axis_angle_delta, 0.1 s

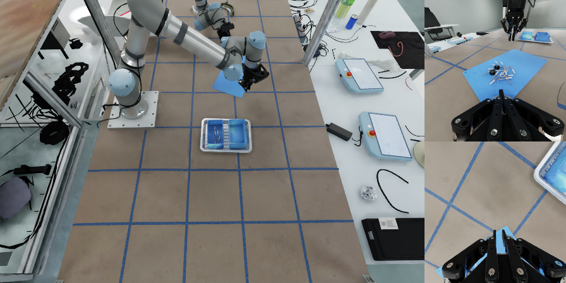R 619 -272 64, 0 0 -100, -84 -55 0, 18. L 554 42 16, 36 -75 -56, -90 -43 0, 0. Camera 419 -1112 993, 0 48 -88, 100 -1 0

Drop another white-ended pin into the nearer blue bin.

right position: 1.7 12.7 -1.6; rotation: 0.00 0.02 1.00 6.2; gripper: 1.8
left position: 0.0 0.0 0.0
